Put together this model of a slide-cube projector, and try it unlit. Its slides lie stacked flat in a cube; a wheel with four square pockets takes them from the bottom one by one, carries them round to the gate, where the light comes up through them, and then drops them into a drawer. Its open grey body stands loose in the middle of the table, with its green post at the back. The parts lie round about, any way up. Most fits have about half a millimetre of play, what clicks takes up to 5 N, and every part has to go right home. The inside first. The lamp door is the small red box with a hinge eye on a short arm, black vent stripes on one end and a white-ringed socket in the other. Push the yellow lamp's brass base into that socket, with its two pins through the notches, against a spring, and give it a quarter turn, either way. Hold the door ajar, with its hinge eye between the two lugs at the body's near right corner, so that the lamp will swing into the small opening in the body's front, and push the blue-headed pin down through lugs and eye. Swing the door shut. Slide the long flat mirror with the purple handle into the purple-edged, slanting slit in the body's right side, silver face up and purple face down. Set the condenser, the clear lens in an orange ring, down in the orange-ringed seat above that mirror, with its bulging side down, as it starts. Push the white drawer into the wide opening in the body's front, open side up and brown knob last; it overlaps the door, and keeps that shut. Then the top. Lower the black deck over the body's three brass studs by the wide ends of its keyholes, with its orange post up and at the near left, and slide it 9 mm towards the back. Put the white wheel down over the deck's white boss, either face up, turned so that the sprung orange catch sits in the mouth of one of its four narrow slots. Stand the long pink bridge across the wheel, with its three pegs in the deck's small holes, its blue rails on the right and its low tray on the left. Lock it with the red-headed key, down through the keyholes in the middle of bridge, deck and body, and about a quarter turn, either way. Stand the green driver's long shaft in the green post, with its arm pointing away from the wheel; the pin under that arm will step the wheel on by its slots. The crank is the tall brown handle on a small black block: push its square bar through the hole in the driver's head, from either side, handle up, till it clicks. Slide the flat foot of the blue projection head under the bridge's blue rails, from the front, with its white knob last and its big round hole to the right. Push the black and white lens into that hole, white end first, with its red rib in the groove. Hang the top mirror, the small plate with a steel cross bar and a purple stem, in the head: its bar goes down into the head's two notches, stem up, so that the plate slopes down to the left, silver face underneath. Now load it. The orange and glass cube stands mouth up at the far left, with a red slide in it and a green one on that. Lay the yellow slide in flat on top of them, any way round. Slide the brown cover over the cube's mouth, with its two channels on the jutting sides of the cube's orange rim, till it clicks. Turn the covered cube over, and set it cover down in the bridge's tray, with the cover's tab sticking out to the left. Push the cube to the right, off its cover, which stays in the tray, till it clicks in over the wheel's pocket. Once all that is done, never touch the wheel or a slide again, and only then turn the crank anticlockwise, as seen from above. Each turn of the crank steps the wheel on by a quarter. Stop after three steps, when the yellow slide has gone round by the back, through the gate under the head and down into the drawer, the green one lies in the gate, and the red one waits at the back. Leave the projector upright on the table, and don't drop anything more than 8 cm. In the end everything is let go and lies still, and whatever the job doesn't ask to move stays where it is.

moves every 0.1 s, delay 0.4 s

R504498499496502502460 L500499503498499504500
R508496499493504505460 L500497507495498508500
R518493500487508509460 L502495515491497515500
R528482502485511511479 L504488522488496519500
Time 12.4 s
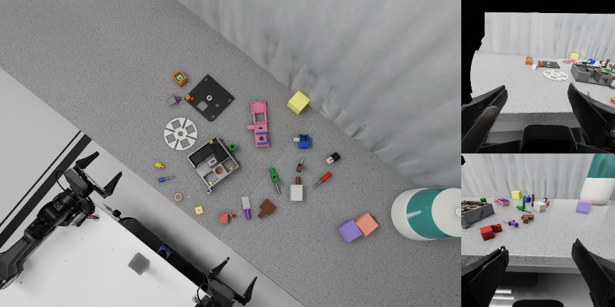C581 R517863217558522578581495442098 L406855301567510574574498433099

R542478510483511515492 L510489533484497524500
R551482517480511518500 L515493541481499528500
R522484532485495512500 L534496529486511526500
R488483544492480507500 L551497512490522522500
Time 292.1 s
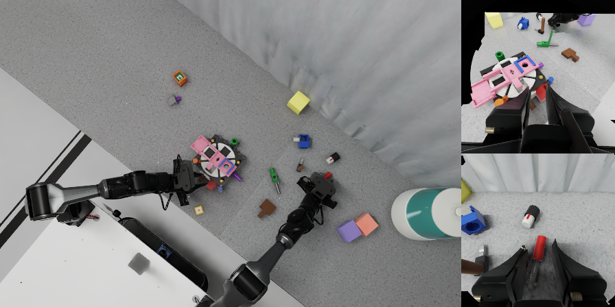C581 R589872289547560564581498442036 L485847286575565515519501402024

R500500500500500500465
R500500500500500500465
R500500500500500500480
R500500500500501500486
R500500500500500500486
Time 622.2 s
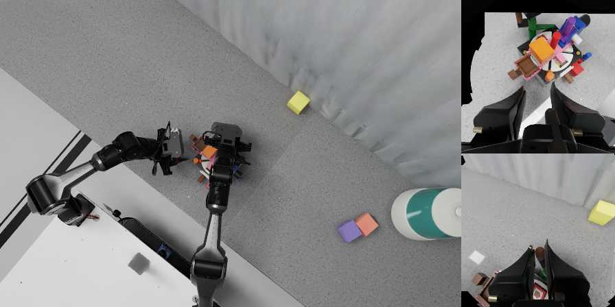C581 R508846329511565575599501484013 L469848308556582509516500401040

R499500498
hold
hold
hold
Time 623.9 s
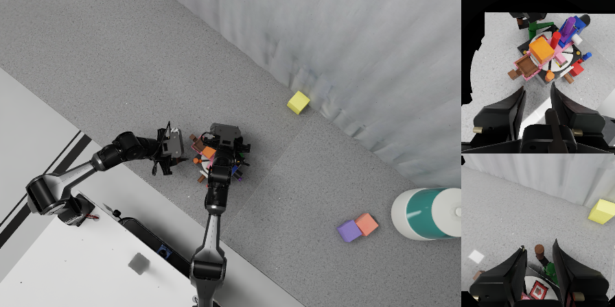C581 R507846328512566575599500484038 L469848308556582509516500401040

hold
hold
R499492495
R498483490
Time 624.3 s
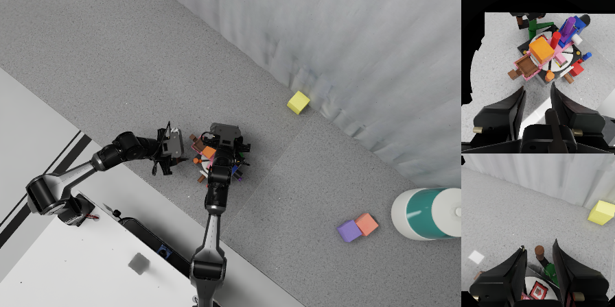C581 R507845328512565575599500484038 L469848308556582509516500401040

R497464485
R496446481
R492436472500498500500
R488435463497496500500
R482459447493495501500
R477484435489495501500
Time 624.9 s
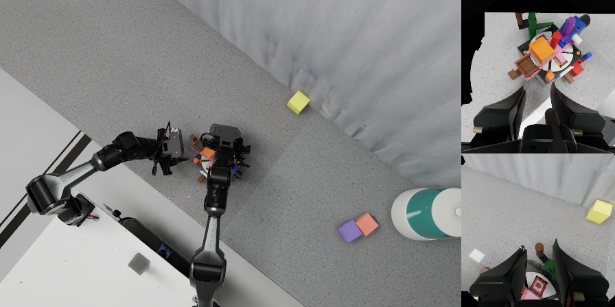C581 R506838325512566574599500484038 L469848308556582509516500401040

R475511431488495502500
R475528433487495502500
R476543438489495502500
R478550445491496501500
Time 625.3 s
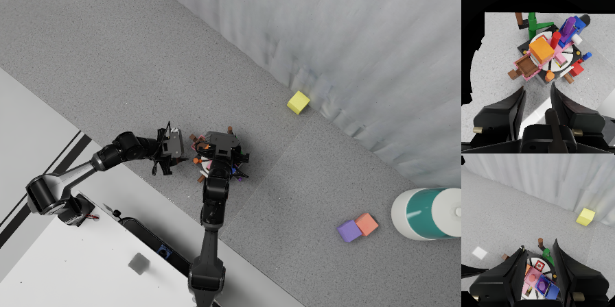C581 R503819310510569572599500487038 L469848308556583509516500401040

R482562457492496501500
R486572467492496501500
R491572478493497501500
R493568484493497501500
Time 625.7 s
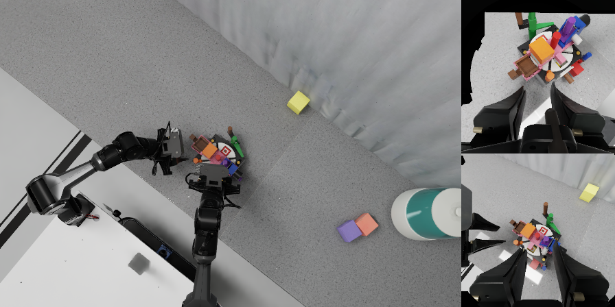C581 R495828287506577564600500491038 L469848308556583509516500401040

R494554489494498501500
R494544491495498501500
R495530494496499501500
R497522497496499501500
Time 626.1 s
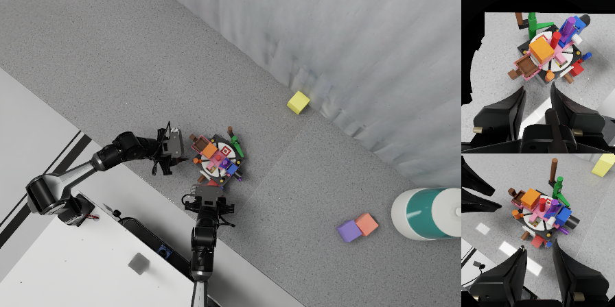C581 R492847276504580560600500494038 L469848308556583509516500401040

R497517499496499501500
R498516499496499501500
R498516498495499501500
R498516498495499501500
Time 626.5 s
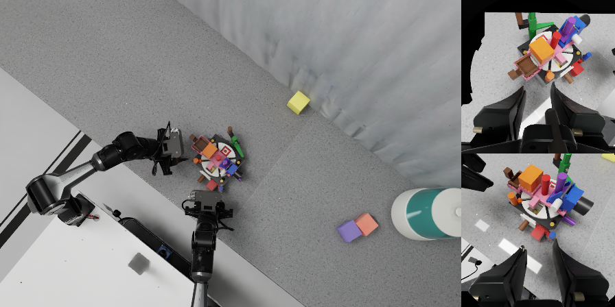C581 R491854274503581559600499495038 L469848308556583509516500401040

R499515499496500501500
R499513499496500501500
R500508499
R500503500
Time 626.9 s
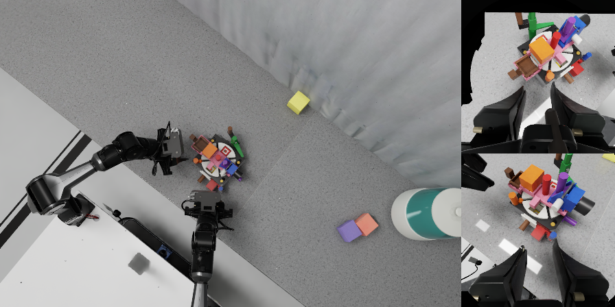C581 R490854274503581559600500496038 L469848308556583509516500401040

hold
hold
hold
hold
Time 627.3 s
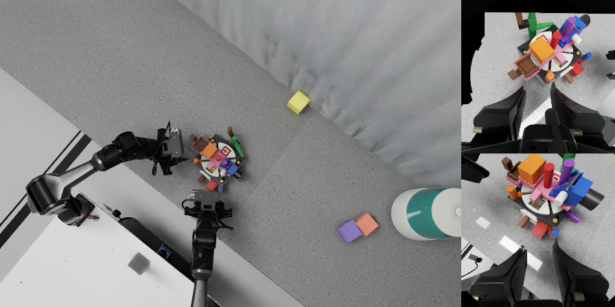C581 R490857273502583556600500496038 L469848308556583509516500401040

hold
hold
hold
hold
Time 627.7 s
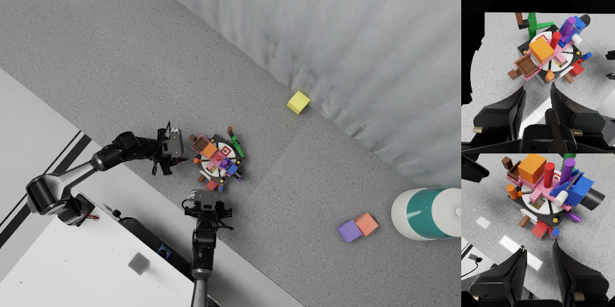C581 R490857273502583556600500496038 L469848308556583509516500401040

hold
hold
hold
hold
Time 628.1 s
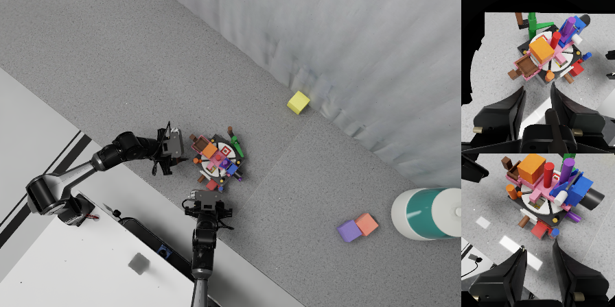C581 R490857273502583556600500496038 L469848308556583509516500401040

hold
hold
hold
hold
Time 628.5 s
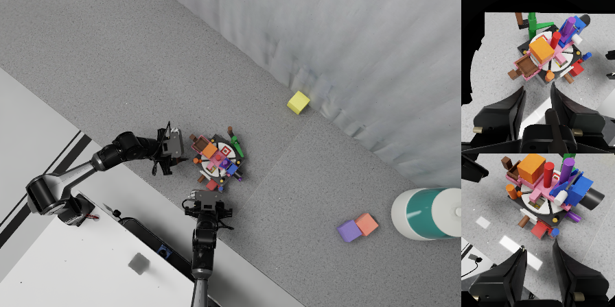C581 R490857273502583556600500496038 L469848308556583509516500401040

done
